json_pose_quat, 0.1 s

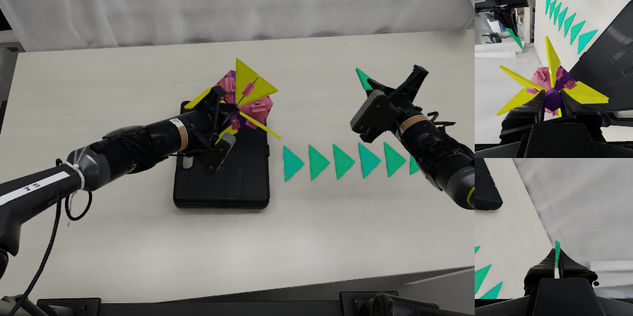R 417 -301 228, 93 19 -32, 37 -35 86, 4. L 365 -15 200, 58 -67 -46, -26 38 -89, 26. Camera -4 2 762, 44 -5 -90, -3 -100 4
{"right": {"position": [0.417, -0.301, 0.228], "rotation": [0.262, 0.639, 0.504, 0.518], "gripper": 0.004}, "left": {"position": [0.365, -0.015, 0.200], "rotation": [0.193, -0.278, 0.808, -0.483], "gripper": 0.026}}

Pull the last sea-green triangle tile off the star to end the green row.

{"right": {"position": [0.442, -0.381, 0.204], "rotation": [0.298, 0.651, 0.519, 0.467], "gripper": 0.000}, "left": {"position": [0.363, -0.013, 0.188], "rotation": [0.132, -0.545, 0.735, -0.381], "gripper": 0.000}}
